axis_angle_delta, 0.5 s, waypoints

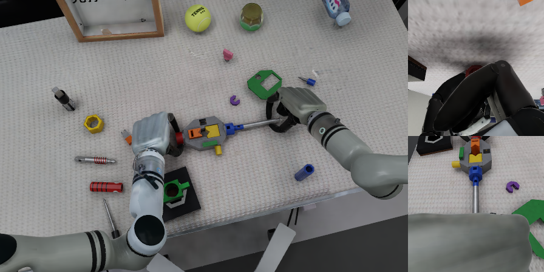R 406 -159 10, -6 71 -70, 99 -2 -11, 11, tips -14 100 104, -31 112 131, -29 87 77, -41 86 60, -60 81 54. L 410 60 15, 0 -71 -71, 100 -1 0, 28, tips 16 94 111, 42 117 138, 36 84 80, 49 85 63, 64 81 53. Camera 154 62 770, 31 -8 -95, -22 -98 0

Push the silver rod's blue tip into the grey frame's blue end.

right position: -0.1 1.2 0.0; rotation: 0.35 -0.92 0.18 0.4; gripper: 0.0; thumb: 0.0 0.0 0.0
left gripper: 0.0; thumb: 0.0 0.0 0.1; index: 0.0 -0.1 0.0
